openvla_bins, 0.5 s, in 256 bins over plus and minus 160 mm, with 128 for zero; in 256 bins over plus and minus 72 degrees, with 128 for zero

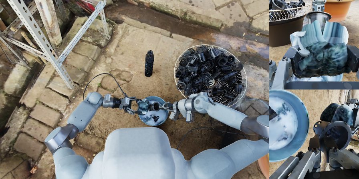R 136 109 1382, -75 11 65, -65 -29 -70, 7. L 56 106 1385, 98 15 13, -9 92 -37, 64. Camera 1545, -2 -36 -93

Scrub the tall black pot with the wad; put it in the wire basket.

196 101 98 113 151 144 1 87 117 98 103 136 117 144
